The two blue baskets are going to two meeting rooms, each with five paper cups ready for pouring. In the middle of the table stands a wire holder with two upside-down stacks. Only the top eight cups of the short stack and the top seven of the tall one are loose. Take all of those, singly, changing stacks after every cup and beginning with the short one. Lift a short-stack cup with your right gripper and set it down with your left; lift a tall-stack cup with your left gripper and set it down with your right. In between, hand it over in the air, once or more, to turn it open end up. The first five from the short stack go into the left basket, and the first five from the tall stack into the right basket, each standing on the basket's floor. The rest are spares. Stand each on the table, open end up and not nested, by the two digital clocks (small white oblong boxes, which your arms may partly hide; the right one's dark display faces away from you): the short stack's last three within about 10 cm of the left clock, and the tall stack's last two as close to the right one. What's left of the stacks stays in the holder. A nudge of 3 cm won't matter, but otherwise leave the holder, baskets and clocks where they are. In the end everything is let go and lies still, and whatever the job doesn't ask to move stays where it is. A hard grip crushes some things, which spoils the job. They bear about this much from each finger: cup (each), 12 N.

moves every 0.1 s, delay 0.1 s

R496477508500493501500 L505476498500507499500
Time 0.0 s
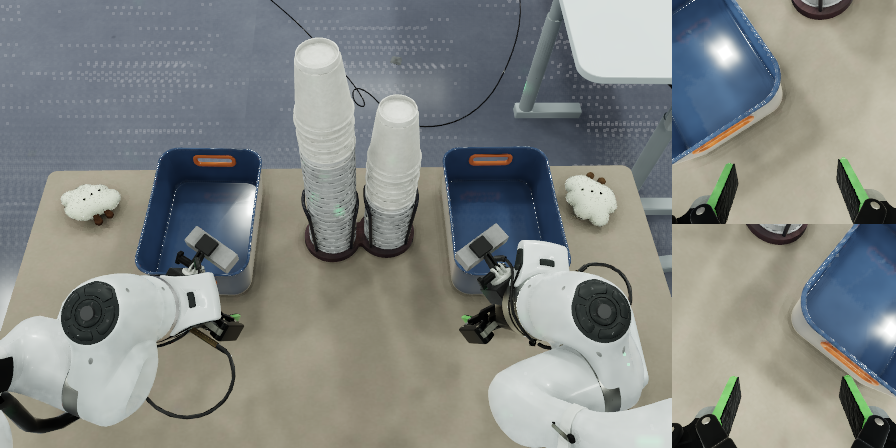C556 R559736371483586549577481560089e604622250 L448735369519586547585510448089e398623247

R492454516501485502500 L510452497500514498500
R486441525500478505500 L517437493499522494460
R483448529500475506500 L520443491499526492460
R480453536500477508500 L524448492499524489460
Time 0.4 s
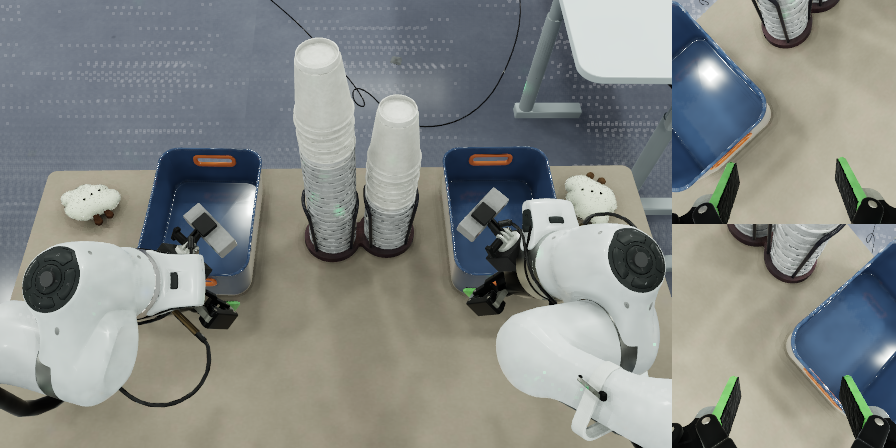C556 R555718378469584545562482577089e610623249 L453715368533585542571507430082e388624240

R480451538500481510500 L524444493499521488467
R480449537500486512500 L524440491498517485476
R481450537501490514500 L524442492497513484486
R480450537502495515500 L525443492498507481495
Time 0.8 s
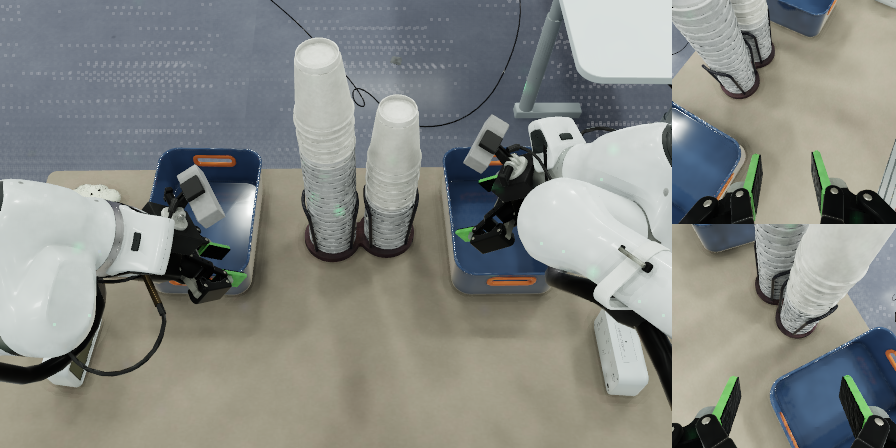C556 R547697393447577535544489589089e610623259 L463692365558576528549495413046e376626240

R480449537502499517500 L525442493498503479500
R482451536503504518500 L523442492499498477500
R482453535504508518500 L523442493499494476500
R486466526504508513500 L523446494501489475500
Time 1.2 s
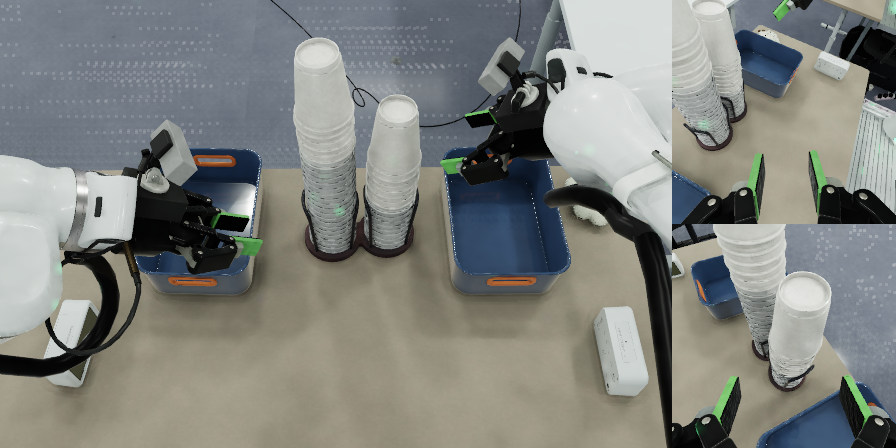C556 R539676408430560539547498588089e604624267 L473666362580555526544479413044e368629241

R490477517504506509500 L521452494503487476500
R497491507502503505500 L515468495503489483500
R499496502 L510479496502493488500
R500500500 L503491500501497495500
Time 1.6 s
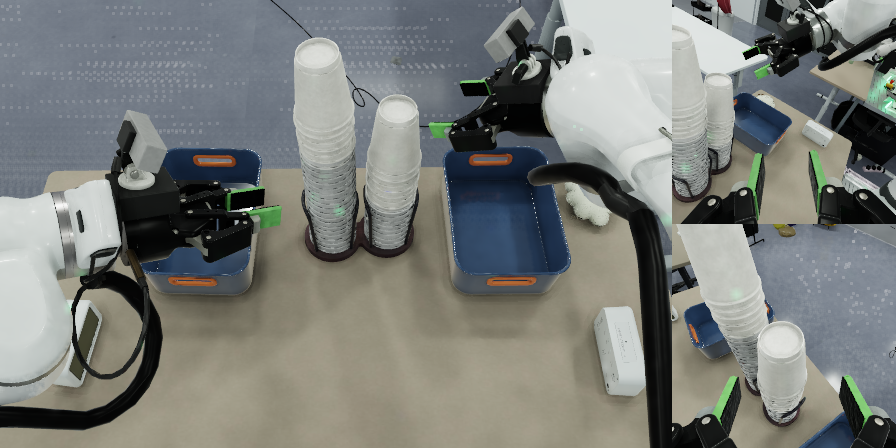C556 R536668414427550546554500584089e601624269 L481649360587529541549468419044e360633240

L500497499
hold
hold
hold
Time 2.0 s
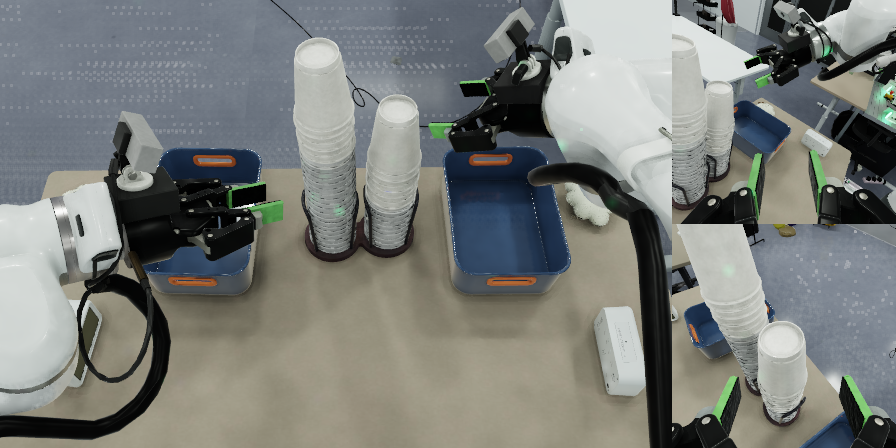C556 R536668414427550546554500584089e601624269 L481647360587526542549467420044e359634241

hold
R489507505
R477514511
R470519515
R471517516
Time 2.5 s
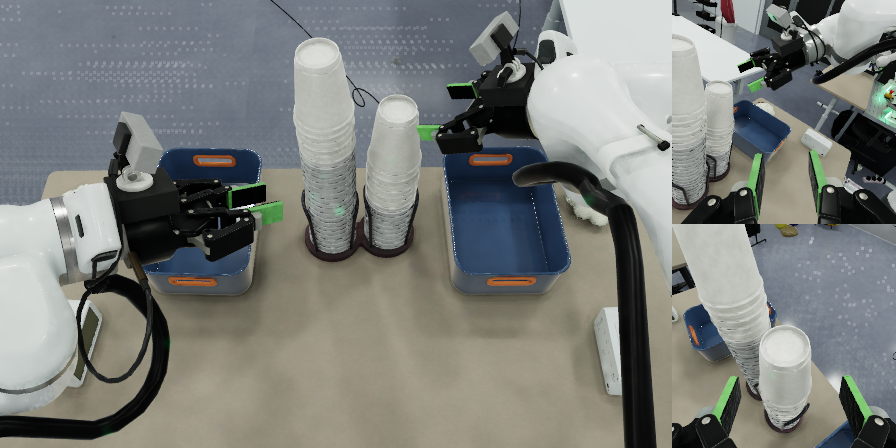C556 R530672416427550546553501585089e597625272 L481647360587526542549467419044e359634241

R474514514
R474515514
R481513511500500500478
R490508507500500500478
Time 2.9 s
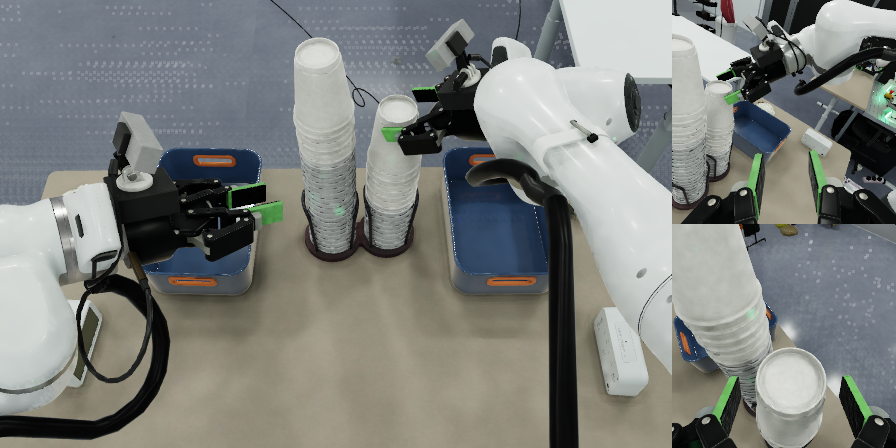C556 R519679422427550546553500585088e588628279 L481647360587526542549467419044e358634241

R499505502500500500481
R500507500500500500492
R499513500
R500514500
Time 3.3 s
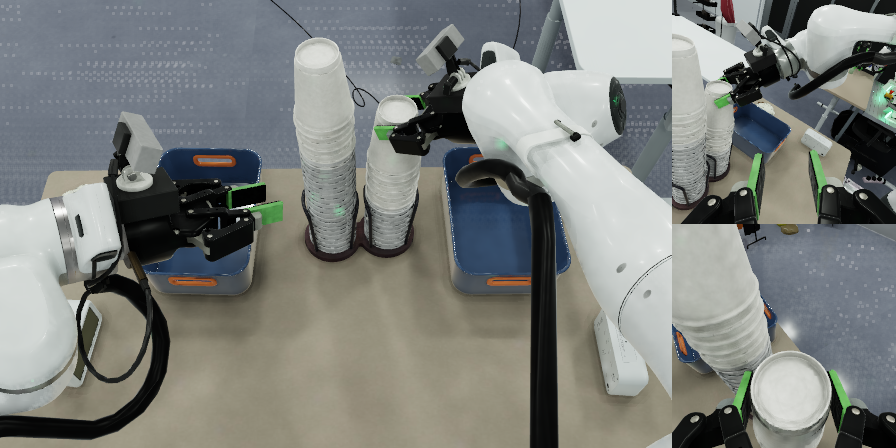C556 R517682423427551545553501585068e586629280 L481647360587526542549467419044e358634241

R500509500
R501506499
R501493499
R501481499
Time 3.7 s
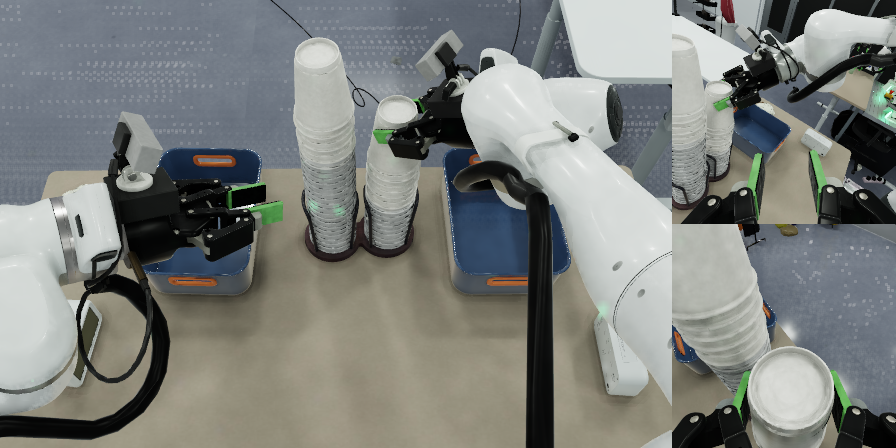C556 R517684423426550546553500585068e586630281 L481647360587526542549467419044e358634241

R500458499
R500445499
R501443498
R501447498
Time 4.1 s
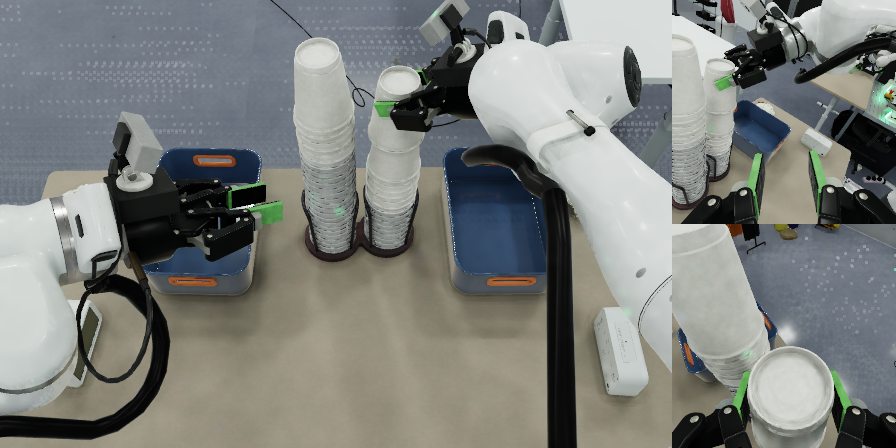C556 R517666423426550546553500585068e589628278 L481647360587526542549467419044e358634241

R503461486
R505471476
R508490459489505507500
R508500451479510515500
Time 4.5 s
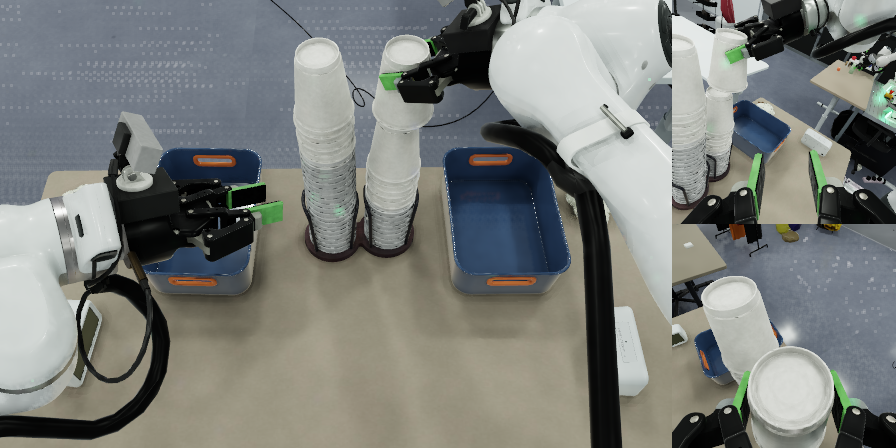C556 R518651418426550545553500585068e593626275 L481647360587526542549467419044e358634241

R504508458476512516500
R497505469476512516500
R489504478475512516500
R489505480476512517500
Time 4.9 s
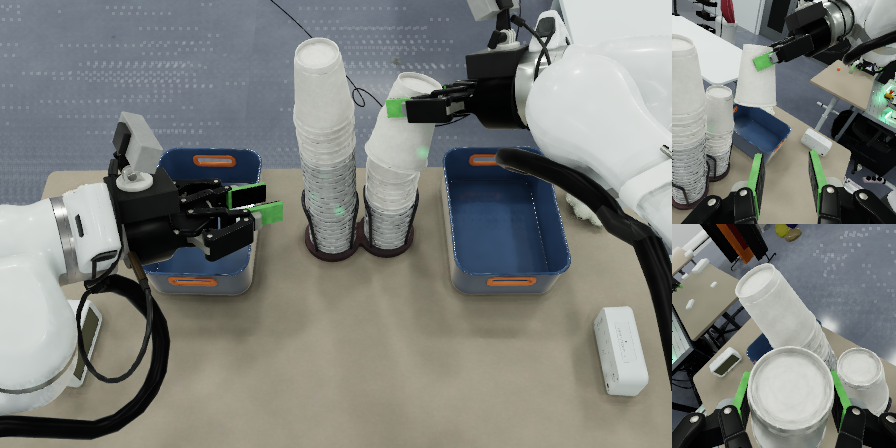C556 R519652401422547540561546564068e605623263 L481647360587526542549467419044e358634241

R490504480476512517500
R490504480476511518500
R489505481476511517500
R490505481476512517500
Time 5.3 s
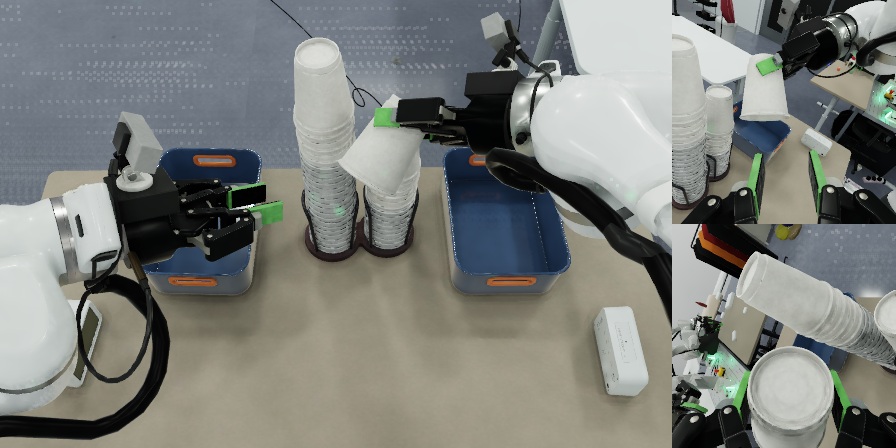C556 R514654393417541537553579530068e608623260 L481647360587526542549467419044e358634241

R490504480476512517500
R490504480476512517500
R490505481476512517500
R489505480476512517500
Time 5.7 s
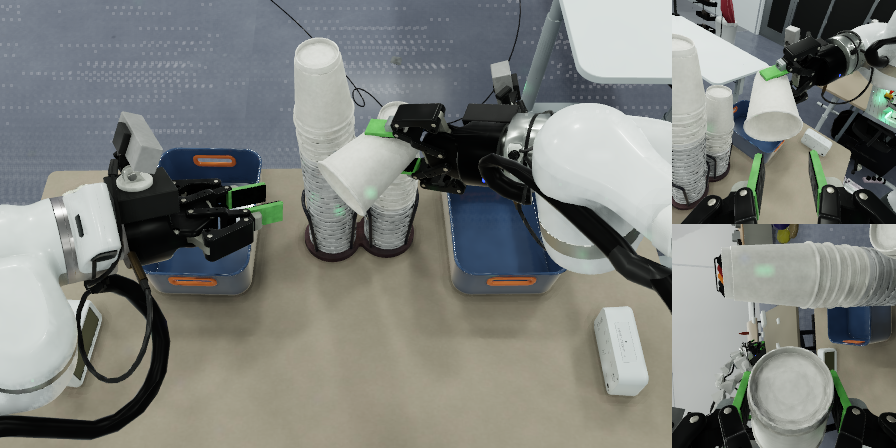C556 R510655385414534538532594489068e611623256 L481647360587526542549467419044e358634241

R490504480476511517500
R491504481477511516500
R494503487484508511500
R495502490489506507500
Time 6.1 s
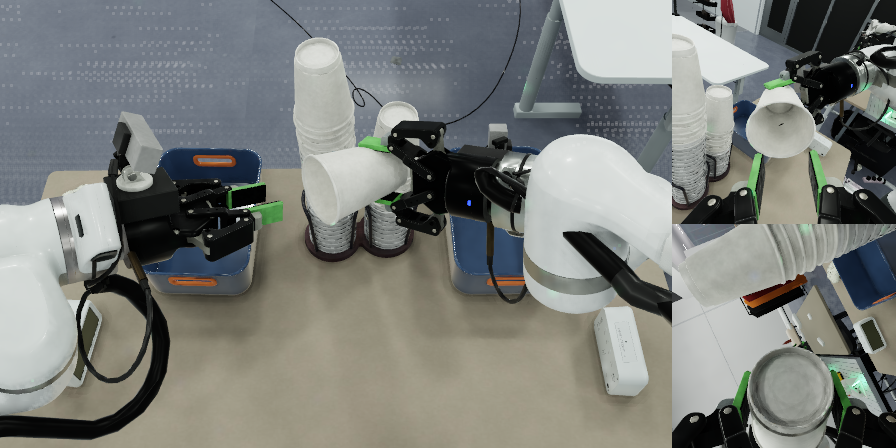C556 R507657379413527541508590456068e614623253 L481647360587526542549467419044e358634241

R498500495494503504500
R500500497
hold
hold
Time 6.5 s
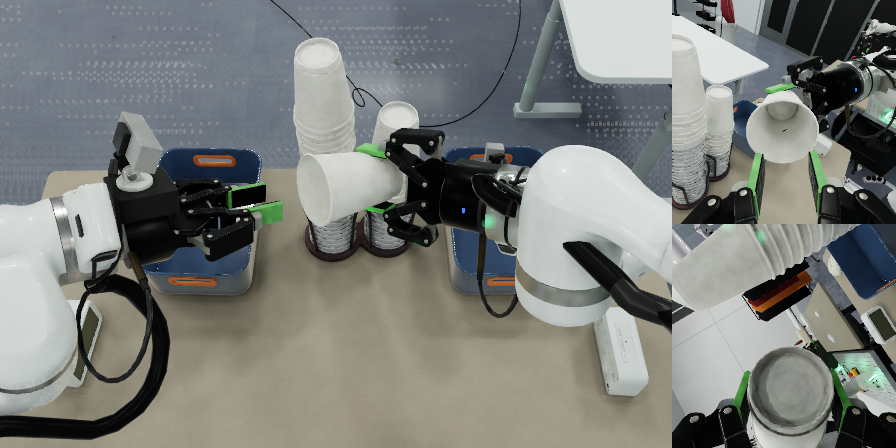C556 R505657376413526543500585448068e615623252 L481647360587526542549467419044e358634241

hold
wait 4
L515505509
L530511517500498501500
L538512522
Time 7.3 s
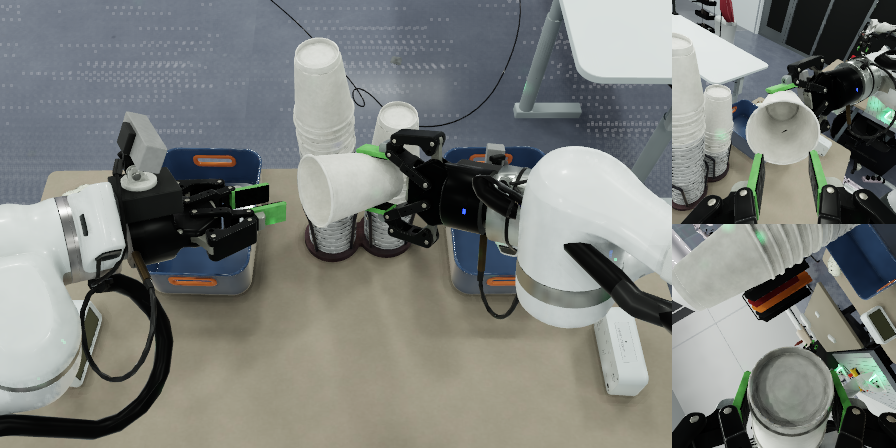C556 R505657376414526543500585448068e615623252 L482648360587526542549467419044e359633242

L534508518
L515502511500501499513
L504501506500500499513
L504500503500500500511
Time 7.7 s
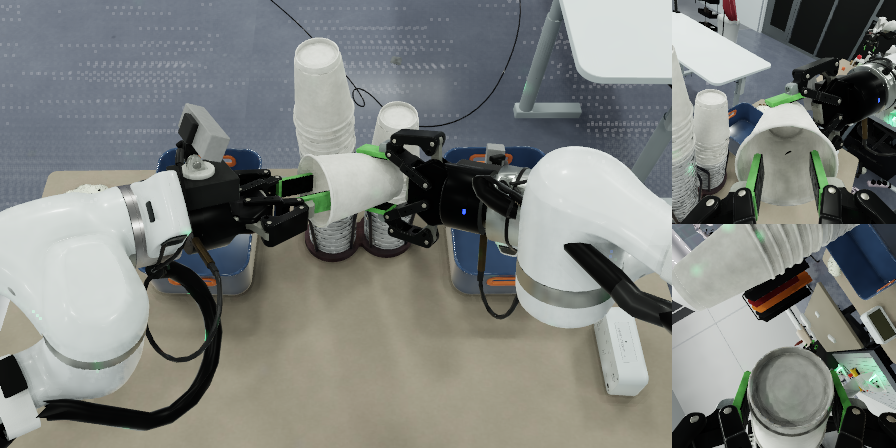C556 R505657376414526543500585448068e615623252 L495652367586527543551467420050e368629255

L509502504
L513503506
L514504508
L509502505
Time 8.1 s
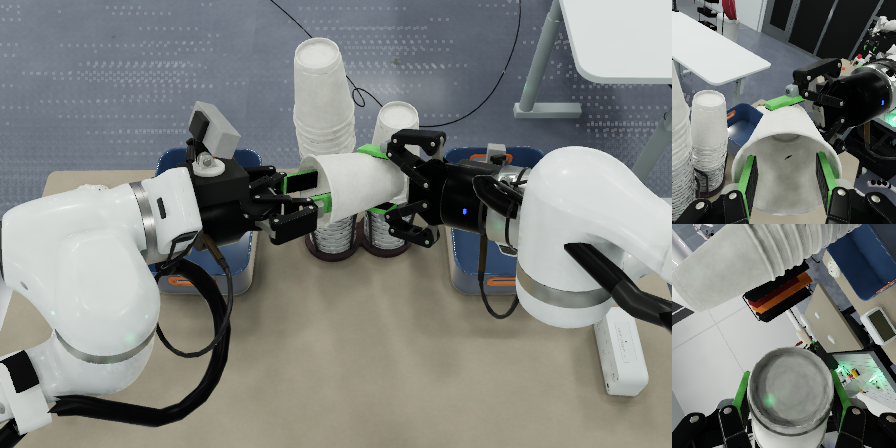C556 R506658376414526544500585448068e615623252 L498653369586527543551467420057e370628257

R497499498 L505501502
R496499497 L502501501
R496499498 L502501501
R497499498 L502501500
R497499498 L502501500
R498499499 L502501500
R498499499 L502501500
R498499499 L502501500
R498499499 L502501500
R498499499 L502501500
R498499499 L502501500
R498499499 L502501500
R498499499 L502501500
R498499499 L502501500
R499499498500499500521 L501500500
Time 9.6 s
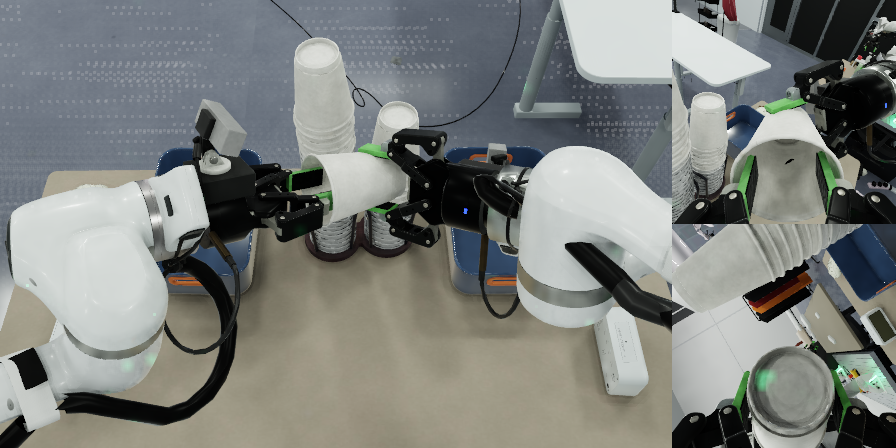C556 R506658376414526543500585448068e616623251 L499653370586527543551467420056e371628259

R501498498500499500521 L500500499
R512496493500500500519 L484497494
R528495493500502499509 L467493489499499501500
R531495489 L455501499495495506500
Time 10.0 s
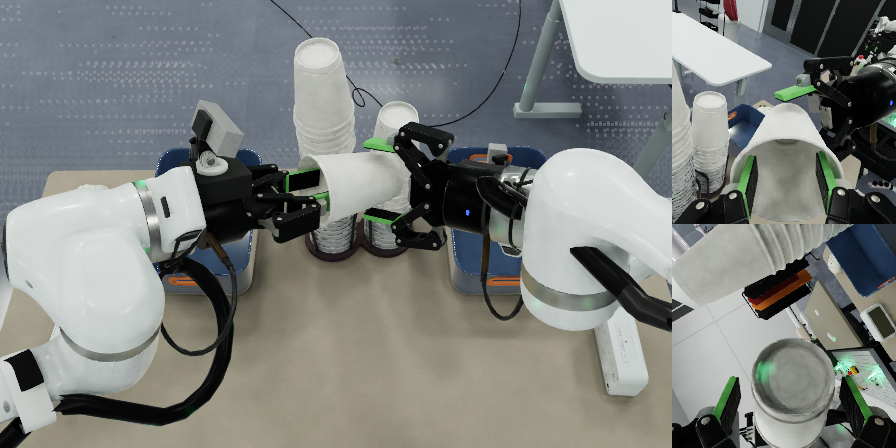C556 R507656374413526542500585448090e618624250 L495652369586527544551467421056e371628256

R526496490 L457513514491491511500
R518499494501500499500 L463527533487488516500
R515499496502500498500 L464528540485487517500
R512498497510498494500 L460530544484487517500
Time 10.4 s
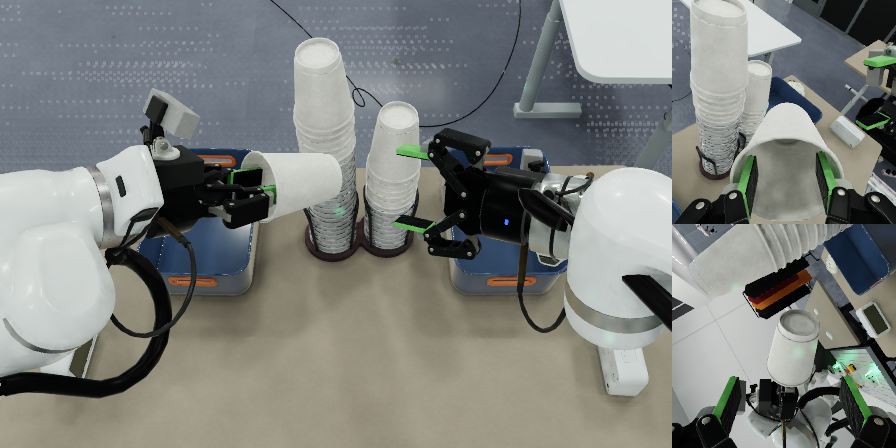C556 R516653370413525542501586449089e625626243 L478659376573547549566466433056e376626244

R510499496517496491500 L461529544485488516500
R508499496522494488460 L463529543486489516500
R508499496526493486460 L464529544485489516500
R508498496527493486460 L464529545485490515500
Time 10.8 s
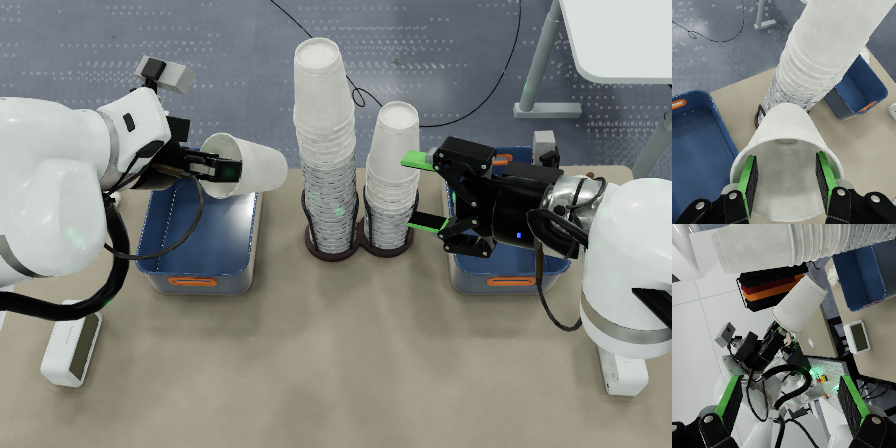C556 R518652367413526542517596476082e628627241 L461674394551573546584471454056e392623252

R507498496527493487468 L464528546486492515500
R508499496527493486479 L464529546487493514500
R507498496527493486489 L465528546487494514500
R507498496527493486500 L465528546487495514500
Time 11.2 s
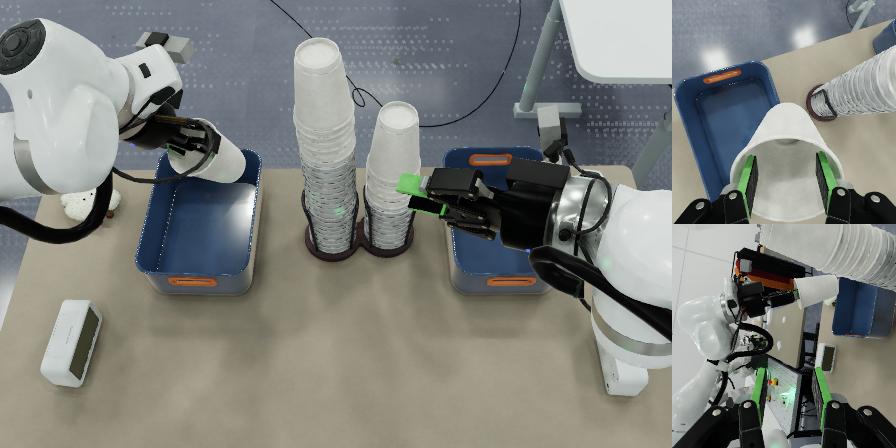C556 R519650364413526542534593514045e630628239 L447686410531588536593480468056e403625270

R507499496527493486500 L465528546487495514500
R507499496527493486500 L467526545489496512500
R507498496527493486500 L467525544490497512500
R507498496526493487500 L475517533493499508500
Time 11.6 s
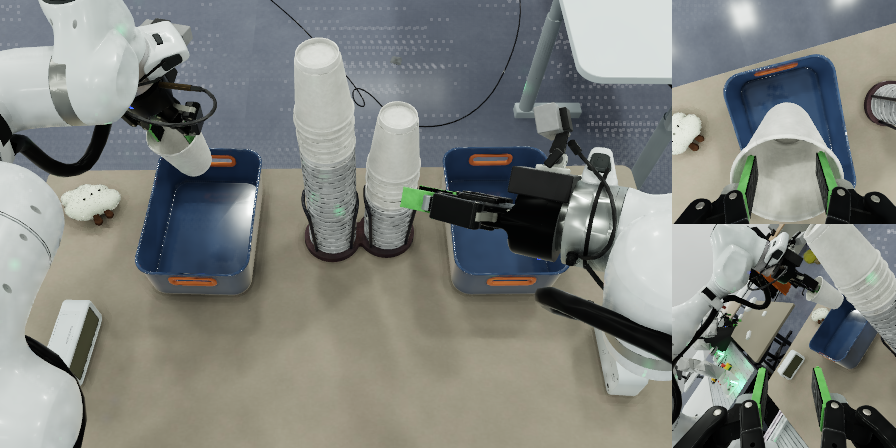C556 R521648361413526542548566558044e634630237 L430701430509598518597495478056e414640298

R507499497525494487500 L485509523495500506500
R506500498518496490500 L495499509
R505500500511498494500 L498496502
R504501502505499497500 L500498500
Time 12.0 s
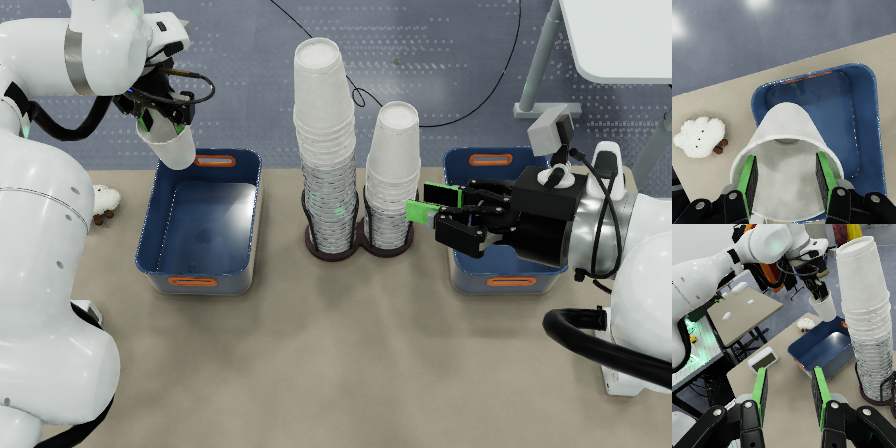C556 R522647359413526542549538578044e637631236 L424706438501599512598501479056e414653312

R504502503
R504502503
R503502503
R503502503
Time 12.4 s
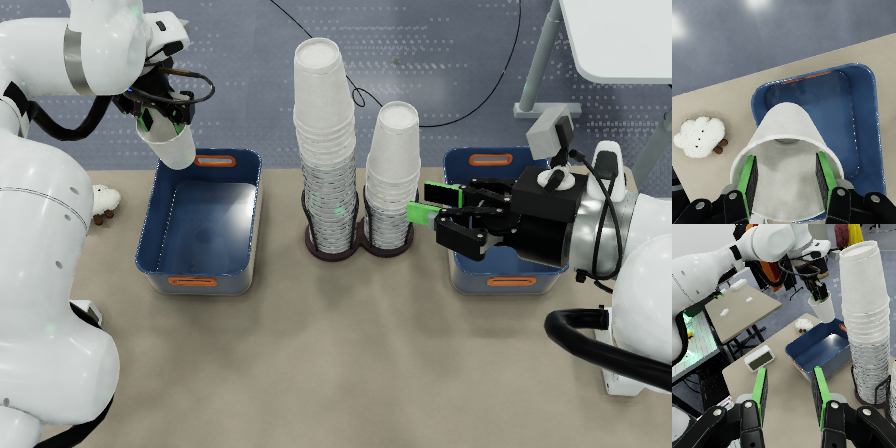C556 R522647359413526542549533580044e638631235 L424705438502599512598501479056e414653312

R502501502
hold
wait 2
L500515502498500501500
L499530504496500502500
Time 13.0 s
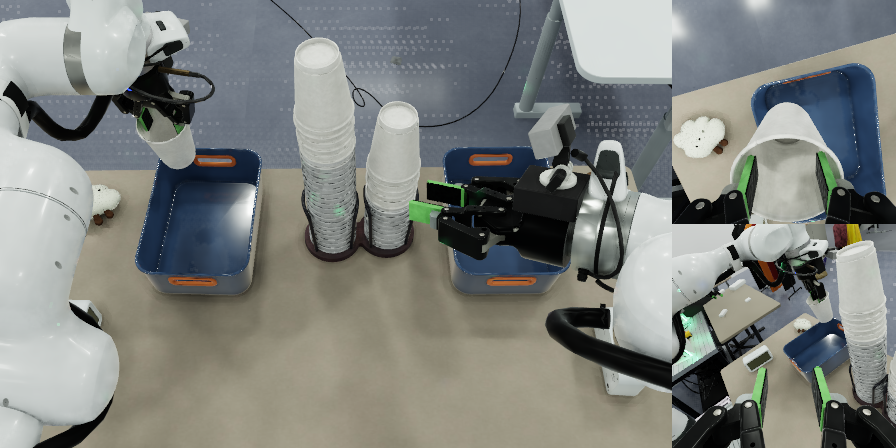C556 R523647359413526543550533580044e638631236 L424706438501599512598501479056e414654313

L499549506494500502500
L500553507494500502500
L501548505495500501500
L502541505497500500500
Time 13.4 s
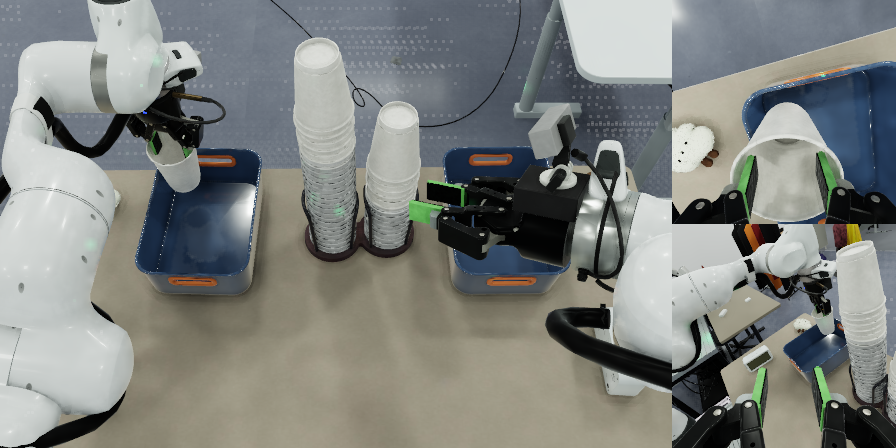C556 R523647359413526543550533580044e638631236 L424723439499600505598502479056e415661318

L501528503498500500500
L500519502
L501509502
L501504502
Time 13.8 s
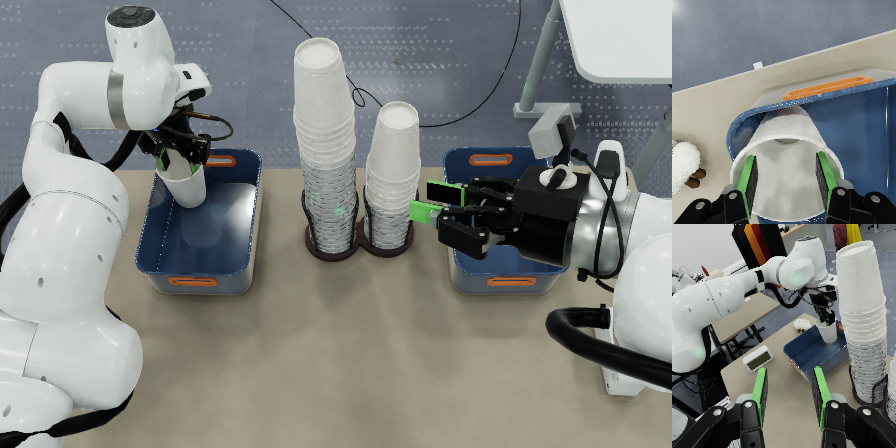C556 R523647359413526543550533580044e638631236 L424737441498600501598502479056e415667321

L500501500499500499487
L500500500499500499487
L500500501499500500489
hold
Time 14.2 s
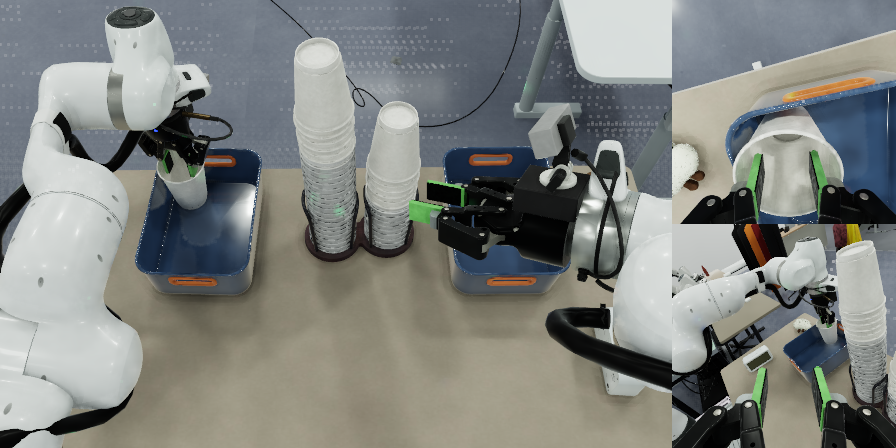C556 R523647359413526543550533580044e638631236 L424737441499600500598502479044e415668322

hold
hold
L500500500
hold
hold
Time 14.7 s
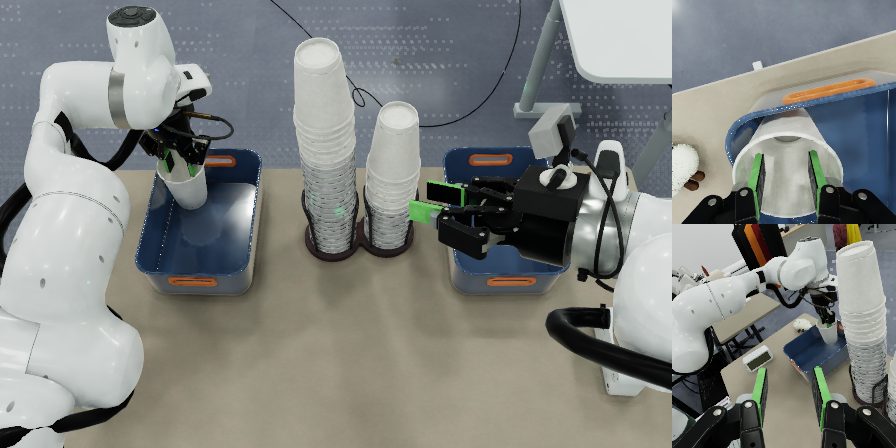C556 R523647359413526543550533580044e638631236 L424737441498600500598502479043e415669322

hold
hold
L501478499503500499500
L503456499507501498500
L511442491510503496500
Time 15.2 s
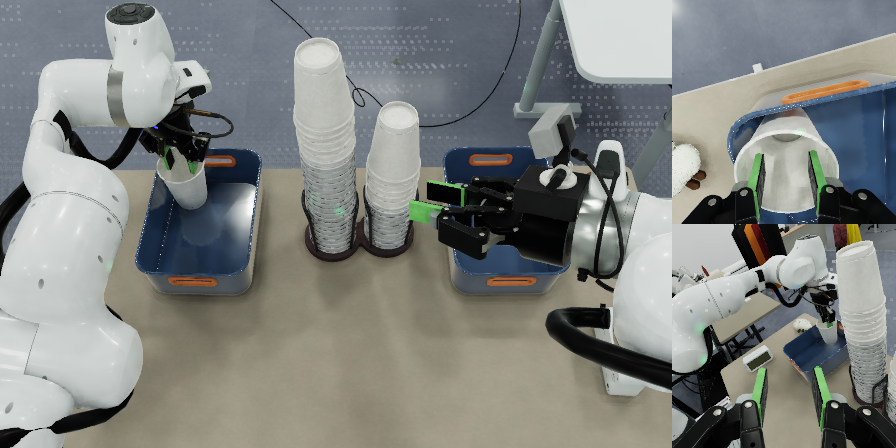C556 R523647360413526543550533580044e638631236 L425732442499600503598501478043e415666320

L518448484511505495500
L527457480513508494540
L531455478514509493540
L532452475514509492540
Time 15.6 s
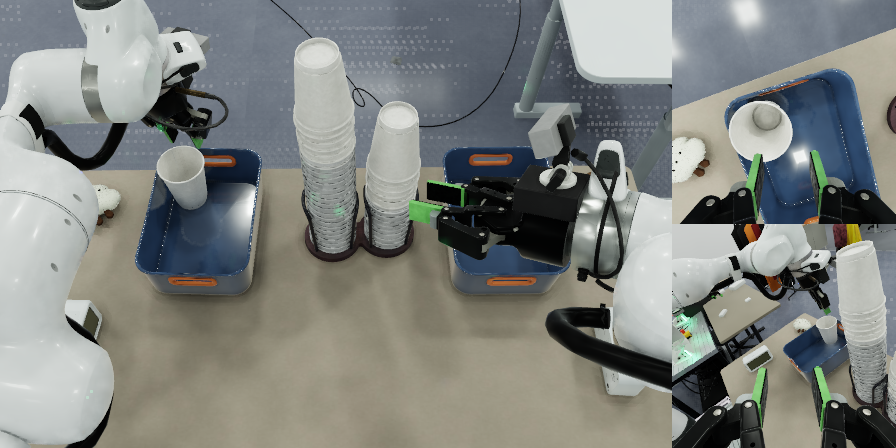C556 R523647360413526543550533580044e638631236 L432712438507598518596498472045e416648307

L531453476514509492534
L532454477515509491526
L533454477515509491517
L533453476514509492508
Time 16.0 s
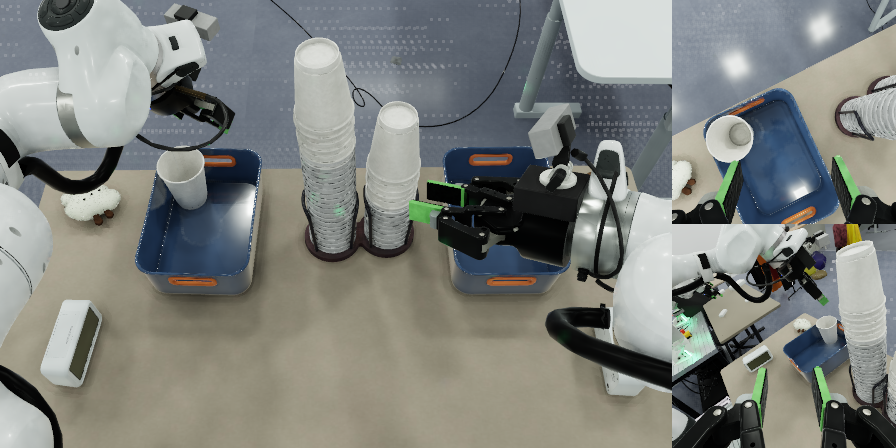C556 R523647360413526543550533580044e638631236 L448687428524589539590494457086e411632285

L533452476514509492500
L534452477515510491500
L533452477515510491500
L532453477514509492500
